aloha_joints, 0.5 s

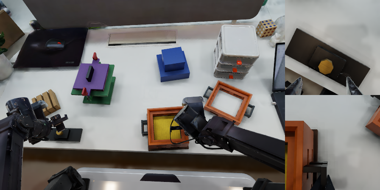R joints 52 81 47 -34 23 42, 238 -109 67, 50 4 -86, 9 -100 0, 6. L joints 31 59 43 -53 1 1, 190 422 91, 28 16 -95, 50 -86 1, 47. Camera -11 -9 742, 48 12 -87, 6 -99 -11
[0.549, 1.026, 0.755, -0.926, 0.019, 0.025, 0.54, 0.903, 1.411, 0.825, -0.586, 0.394, 0.737, 0.07]

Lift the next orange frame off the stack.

[0.549, 1.026, 0.755, -0.926, 0.019, 0.025, 0.55, 0.901, 1.373, 0.943, -0.742, 0.391, 0.733, 0.00]
